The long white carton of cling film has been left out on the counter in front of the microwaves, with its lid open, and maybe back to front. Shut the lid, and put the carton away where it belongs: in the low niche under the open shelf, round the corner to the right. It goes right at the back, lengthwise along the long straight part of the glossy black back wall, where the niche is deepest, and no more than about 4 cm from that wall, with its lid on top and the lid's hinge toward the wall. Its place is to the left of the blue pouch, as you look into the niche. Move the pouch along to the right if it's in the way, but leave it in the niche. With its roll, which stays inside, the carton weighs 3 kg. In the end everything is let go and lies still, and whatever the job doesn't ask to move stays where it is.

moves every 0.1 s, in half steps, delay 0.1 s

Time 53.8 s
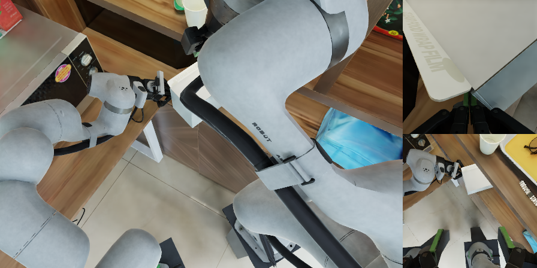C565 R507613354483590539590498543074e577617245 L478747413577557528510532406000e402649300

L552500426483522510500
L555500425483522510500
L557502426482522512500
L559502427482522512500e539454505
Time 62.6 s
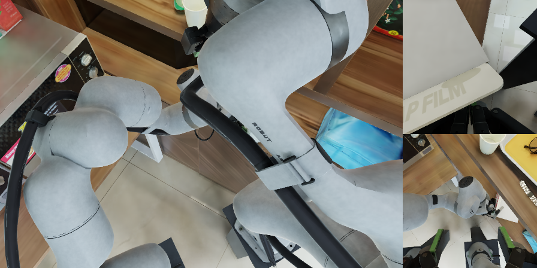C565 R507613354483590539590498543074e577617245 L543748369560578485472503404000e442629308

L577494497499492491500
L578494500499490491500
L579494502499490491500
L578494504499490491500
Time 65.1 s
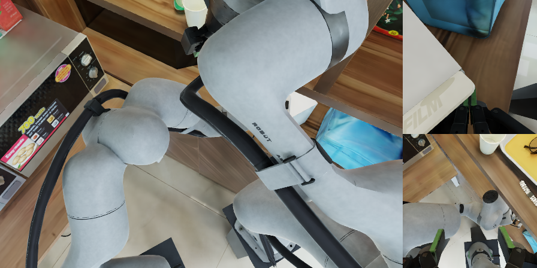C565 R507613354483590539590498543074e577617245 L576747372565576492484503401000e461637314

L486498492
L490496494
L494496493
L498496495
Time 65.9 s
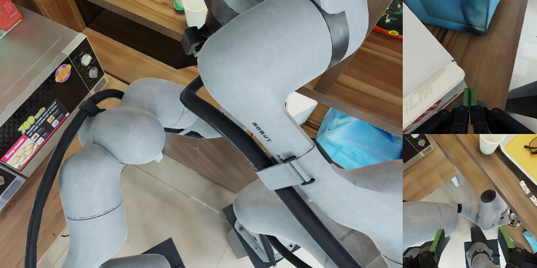C565 R507613354483590539590498543074e577617245 L575747371565575491483503402000e459637314

hold
hold
hold
hold
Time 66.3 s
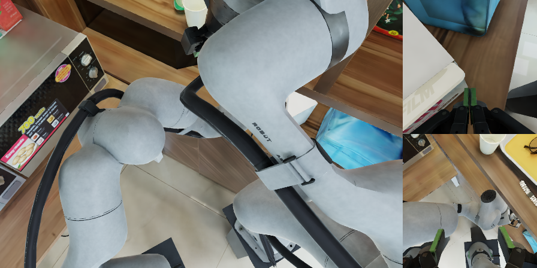C565 R507613354483590539590498543074e577617245 L574746371565575491483504402000e459636314

hold
L488508512498490499500
L479512524497482497500
L469516533496474494500
L465520537496470494500
L468520536495468491500
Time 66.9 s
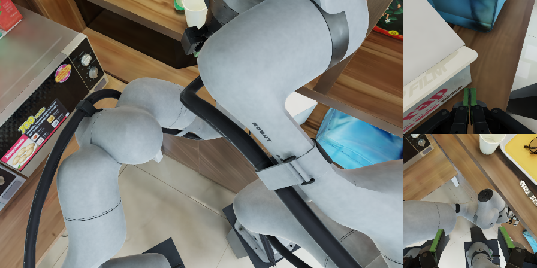C565 R507613354483590539590498543074e577617245 L571748374566575495490503401000e457636314

L472520536496468490500
L497512529496476490500
L519506523495484491500
L535498521497490492500
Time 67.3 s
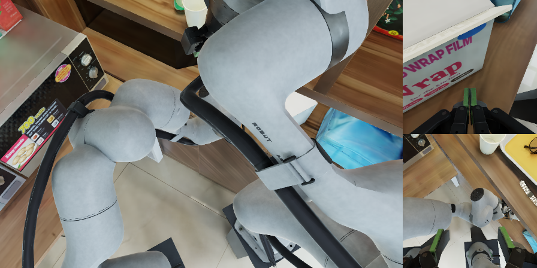C565 R507613354483590539590498543074e577617245 L565750378567574502502502400000e454637315

L545494523497492492500
L549492527498492495500
L551494528498492495500
L551500528498488495500
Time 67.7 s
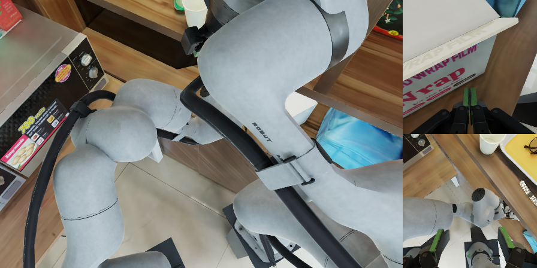C565 R507613354483590539590498543074e577617245 L568748379568573503503502400000e455638315

L548506526497486497500
L548510526497482497500
L548512526497480497500
L549510527497480497500
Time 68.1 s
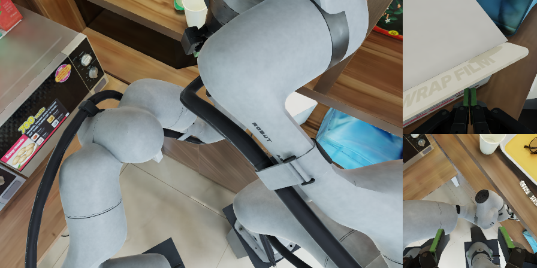C565 R507613354483590539590498543074e577617245 L572748380568573505506502400000e458638315

L553508529497478497500
L562506534500478496500
L570502535500476496500
L573500537500476494500
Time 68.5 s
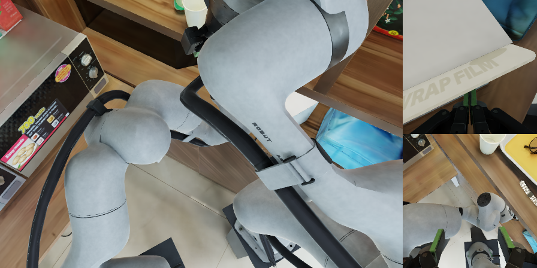C565 R507613354483590539590498543074e577617245 L575748381567574509513501401000e462639315

L575500538500474494500
L575500540500474494500
L575500540500476494500
L574500541500476494500
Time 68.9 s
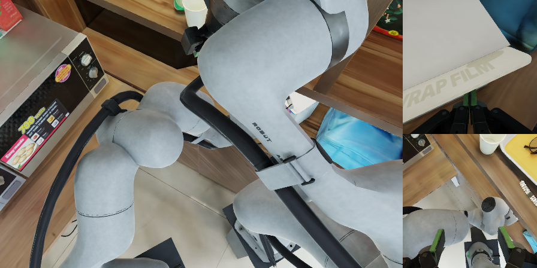C565 R507613354483590539590498543074e577617245 L580748384566574515521501402000e469639314

L573502543500476494500
L573502543500474494500
L572502545500474494500
L572502545500474494500
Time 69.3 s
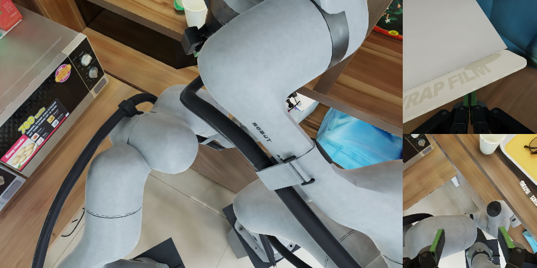C565 R507613354483590539590498543074e577617245 L586748386564574521530501404000e476640312

L570504546500476494500
L569502548501476492500
L568504550501476492500
L568506550503476493500
